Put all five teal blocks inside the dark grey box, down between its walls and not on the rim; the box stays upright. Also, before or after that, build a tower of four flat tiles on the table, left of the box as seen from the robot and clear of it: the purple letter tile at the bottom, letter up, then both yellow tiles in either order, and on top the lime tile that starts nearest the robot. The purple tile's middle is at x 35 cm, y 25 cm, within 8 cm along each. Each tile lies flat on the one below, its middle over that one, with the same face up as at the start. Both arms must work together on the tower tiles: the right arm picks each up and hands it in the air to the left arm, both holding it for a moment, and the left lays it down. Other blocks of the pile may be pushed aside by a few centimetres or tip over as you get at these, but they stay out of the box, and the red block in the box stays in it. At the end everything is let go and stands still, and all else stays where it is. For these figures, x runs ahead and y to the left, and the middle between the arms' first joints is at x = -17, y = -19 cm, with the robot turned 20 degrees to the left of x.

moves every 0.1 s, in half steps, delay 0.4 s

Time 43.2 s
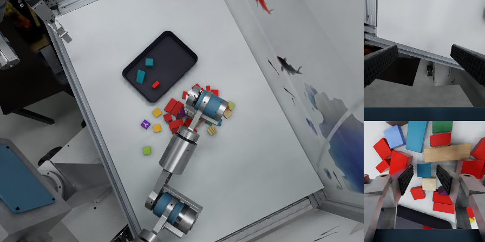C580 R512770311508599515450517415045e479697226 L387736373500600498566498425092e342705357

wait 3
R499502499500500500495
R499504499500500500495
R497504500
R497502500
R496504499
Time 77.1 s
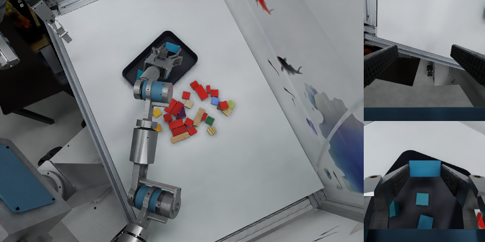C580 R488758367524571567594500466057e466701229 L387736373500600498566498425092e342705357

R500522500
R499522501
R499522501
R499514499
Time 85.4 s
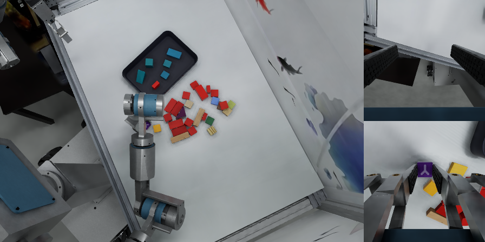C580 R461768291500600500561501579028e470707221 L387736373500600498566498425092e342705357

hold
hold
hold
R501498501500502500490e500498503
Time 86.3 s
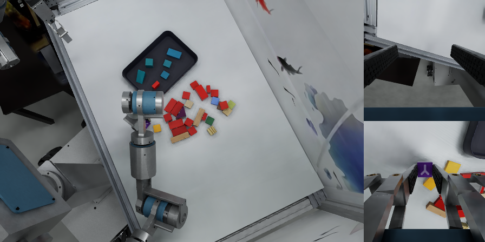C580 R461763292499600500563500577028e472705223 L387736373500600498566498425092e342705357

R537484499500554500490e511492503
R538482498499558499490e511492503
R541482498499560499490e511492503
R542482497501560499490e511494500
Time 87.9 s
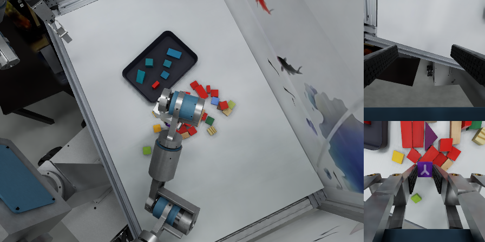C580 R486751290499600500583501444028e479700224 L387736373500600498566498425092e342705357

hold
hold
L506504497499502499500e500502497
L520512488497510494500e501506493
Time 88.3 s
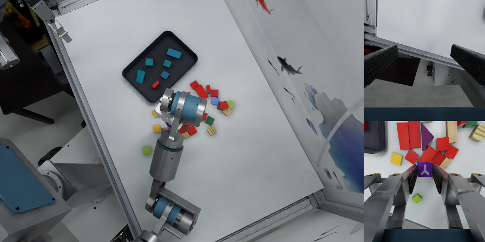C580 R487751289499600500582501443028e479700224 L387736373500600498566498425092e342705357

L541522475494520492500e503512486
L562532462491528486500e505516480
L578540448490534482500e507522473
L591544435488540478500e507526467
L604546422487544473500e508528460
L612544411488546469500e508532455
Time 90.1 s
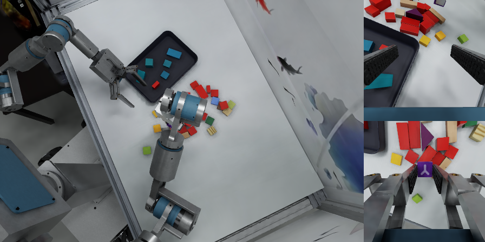C580 R487751289499600500582501443028e479700224 L463754311558567453452482414092e345724324

L531488471501504484500e501504479
L517492483501502490500e501502487
L506496494e498502493
hold
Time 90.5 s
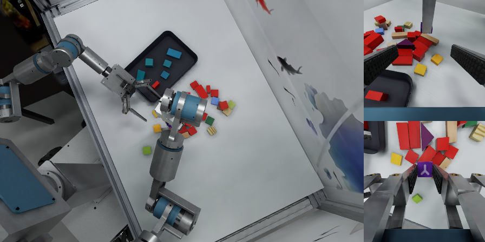C580 R487751289499600500582501443028e479700224 L475751299568553450443496418092e345726317

hold
hold
hold
R493502507 L500502500500500500494
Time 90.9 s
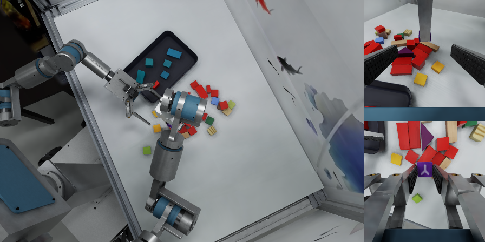C580 R487751289499600500582501443028e479700224 L477750297570551449442499419092e345727314

R483502514 L500500500500500500494
R480502517 L500500500500500500490e488498533
R480500517 L500500500500500500493e484496543
R479500516 L500502503500500500490
R479500516 L501500501500500500493
R480500514 L499500499500500500490
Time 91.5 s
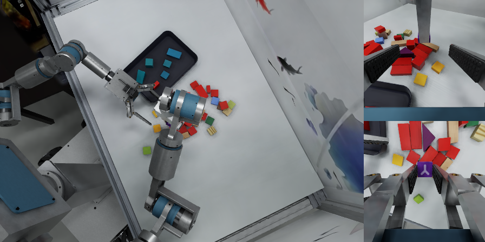C580 R485751291499600500581501442028e478699225 L477750296570550449441499419086e345727315

R480500514 L499500499500500500493e486496537
R479500516 L500500500500500500490e488494538
R479500516 L500502503500500500493
R482498513 L500500500499500501490
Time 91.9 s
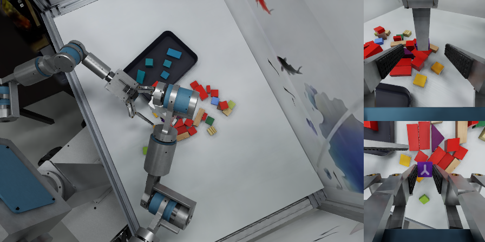C580 R481751294499600500581501442028e476698227 L477750297570550449441499419074e343727318

R485498510 L500500497500500500493
R493500504 L501500499500500500460
L500500500500500500460e495496520
L500500500500500500460e495498517
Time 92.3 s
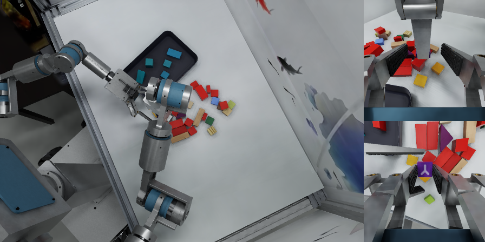C580 R477751297499600500581501442028e473697229 L477750297570550449441499419060e342726322

L499500499500500500473
L499500499500500500473
L500502500500500500473
hold
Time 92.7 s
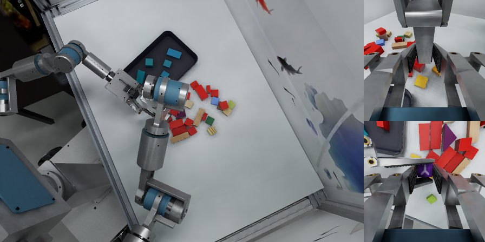C580 R476751298499600500581501442028e472696230 L478749297570550449442499419028e342726323

hold
hold
hold
R500500500500500500517
R501500501500500500517
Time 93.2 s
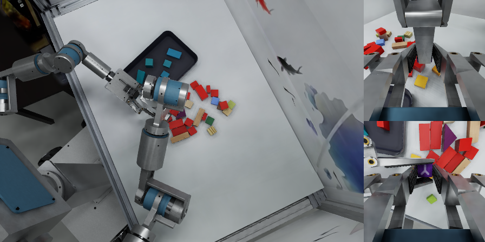C580 R476751298499600500581501442028e472696230 L478749297571550449442500419028e341726324

R500500500500500500515
hold
hold
hold
hold
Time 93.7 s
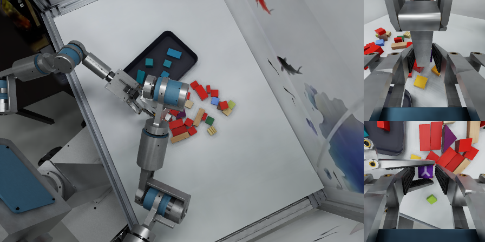C580 R476751298499600500581501442043e472696230 L478749296570550449442499419028e341726324

R501490499
R503478500
R503474500
R503474497
R504476496 L494494503
R507476496 L490486507e492496520
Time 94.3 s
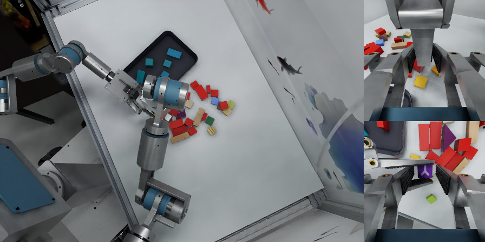C580 R476750298499600500581500442043e473696231 L478749296570550449442499419028e341726324

R507478496500500500506 L489484509e492496523
R507478496500500500506 L489486509
R507478496500500500507 L490486507
R507476496500500500505 L490484507
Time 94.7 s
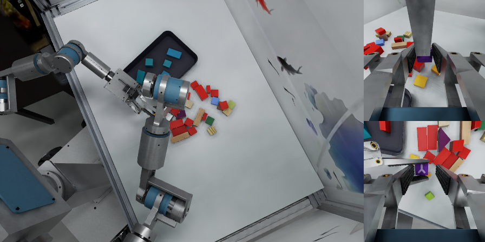C580 R477745297500600499581500442043e474694232 L477749297570550449442499419028e341726325

R508478494500500500506 L489484509
R510478496 L489486509
R507478496500500500505 L490486507
R507476496 L490484507
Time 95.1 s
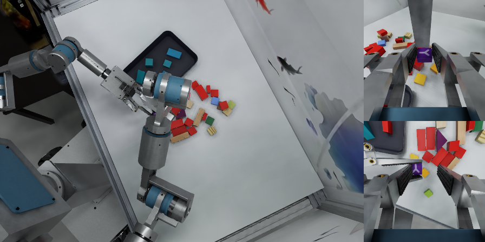C580 R478740296499600499582500442050e475691233 L474745298570550449441499419028e339725328

R506486497 L494490506
R501496499
hold
hold
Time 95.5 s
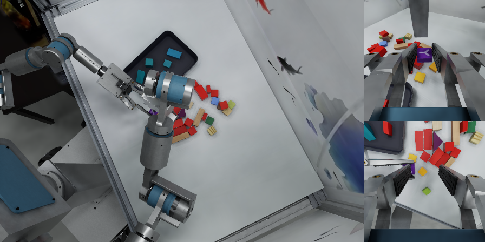C580 R479736295499600499581500442054e476689233 L472743299570550449441499419028e338725329

hold
L500510534499490501490e490502502
L500530623496468501490e460508503
L484554729494442503490e429510504
L448568801497426503490e408510503
L410564814503424503490e404506501
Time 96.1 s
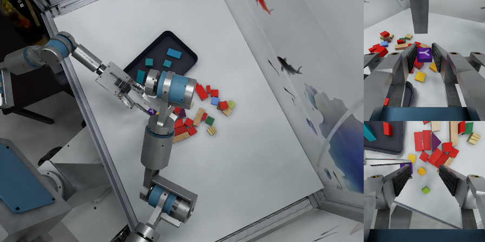C580 R480734295499600500581500442055e477689233 L472742302571550450443499418028e335725330

L395546772507436501490e417500500
L418524674506460500490e446498498
L463508567503484500490e479500499
L493502513
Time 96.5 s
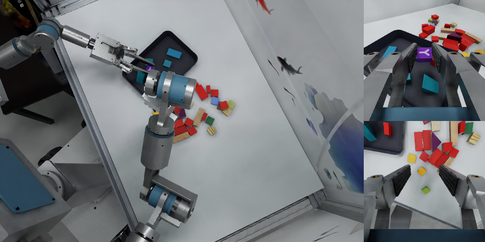C580 R480734295499600500581500442055e477689233 L463754359586550489490496401028e322727330

hold
hold
hold
R500506500500504500500e499504499
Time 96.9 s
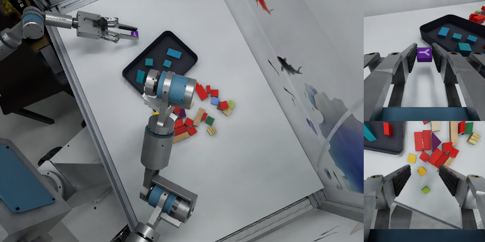C580 R480734295499600500581500442055e477689233 L452757383586551507508500400028e313726331

R497520500500514500500e496514493
R494536497500524500500e493526487
R490552493500534500500e487536482
R487564490500540500500e484544476
R483572489500544500500e480548472
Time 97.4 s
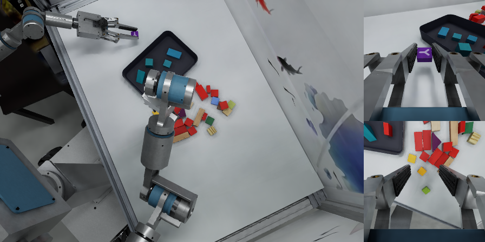C580 R480735295499600500580500440055e477690233 L452757383586551507508500400028e313726330

R480574486500546500500e478548471
R479570485500544500500e478546471
R477564483500542500500e477540472
R479554485500536500500e480534475
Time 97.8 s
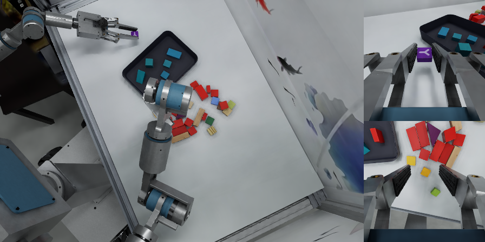C580 R477746294499600500560501420055e474697229 L452757383586551507508500400028e313726330

R483542489500526500500e484524482
R490526493500514500500e491514489
R497510497e497504497
hold
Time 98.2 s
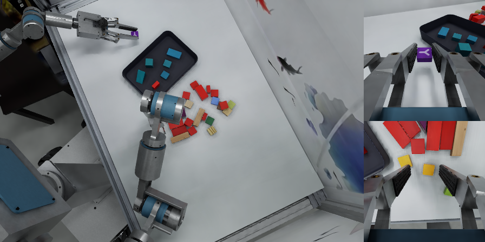C580 R472761291499600501528501404055e469706223 L452757383586551507508500400028e313726330

hold
hold
hold
R500506497 L499512501
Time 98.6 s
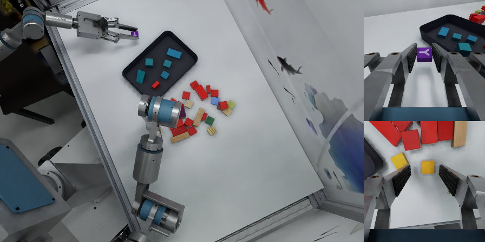C580 R471764290499600501522501402055e468709221 L452757383586551507508500400028e313726330

R500512494 L499522501
R500514492500500500496 L499526499
R503514491 L497526500
R501516493e514504488 L499526499
R501516496e515504490 L500526500
R501514499 L500524500
R500512500 L500522500
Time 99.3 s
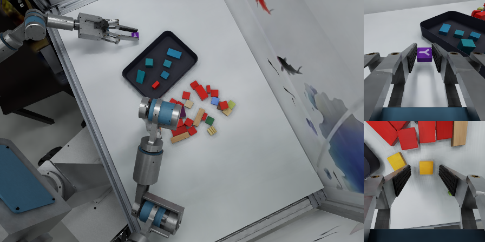C580 R471767289499600501522501402053e468710219 L452761383586551507508500400028e312727330

R500510500 L500516500
R500510500 L501510499
R500504500500500500460 L501504499500500500529
R499502499500500500460e510498498 L500502500500502500529
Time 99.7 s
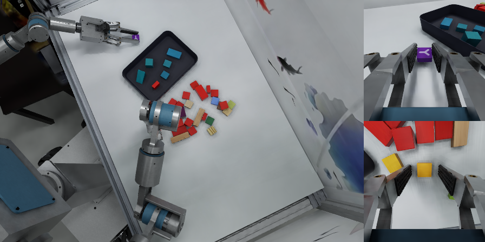C580 R472769288500600501522501402052e469711218 L451766383586551507508500400028e312727329

R500500500500500500461e511498500 L500500500500502500526
R501500499500500500473 L499500499500500500508
R500500500500500500473
R500500500499500501473
